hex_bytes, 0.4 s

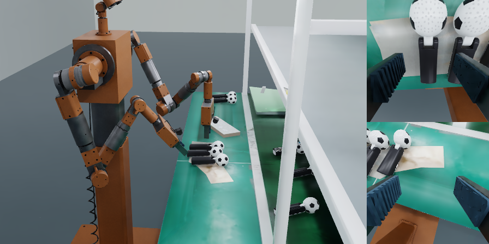R -4 727 1668, 63 76 14, 21 0 -98, 64. L 117 774 1961, 1 100 0, -16 0 -99, 58. Camera 875, 0 34 94, 100 0 0

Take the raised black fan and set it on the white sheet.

8008008008008008004527F27F97A38087F67FE563
